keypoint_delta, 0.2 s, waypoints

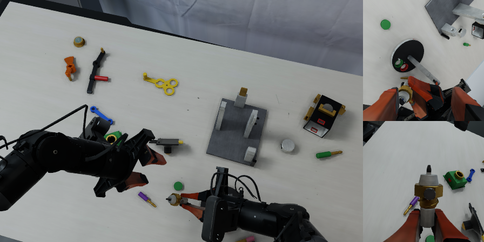R 13 747 162, -84 46 29, 15 -32 93, 13. L -62 664 207, 65 76 10, 62 -60 50, 52. Camera 895, 0 91 42, 100 0 0

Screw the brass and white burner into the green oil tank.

R500500500501498504500501496 L503509469507491502502502505
